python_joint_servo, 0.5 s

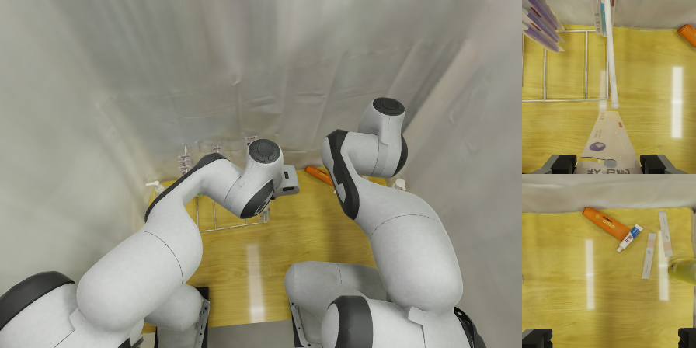R joints -7 -36 -11 -152 -8 116 31, 329 -348 347, -2 0 -100, 3 -100 0, 78. L joints -21 -28 -28 -150 -13 126 2, 265 -66 318, 5 0 -100, 8 -100 1, 41. Camera -91 -42 1126, 48 -2 -88, -5 -100 -1
right.servo_j([-0.126, -0.627, -0.198, -2.657, -0.140, 2.019, 0.540])
right.gripper.move(0.078)
left.servo_j([-0.359, -0.495, -0.487, -2.611, -0.230, 2.191, 0.041])
left.gripper.move(0.041)

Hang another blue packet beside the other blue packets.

left.servo_j([-0.310, -0.407, -0.504, -2.548, -0.185, 2.212, 0.017])
left.gripper.move(0.036)
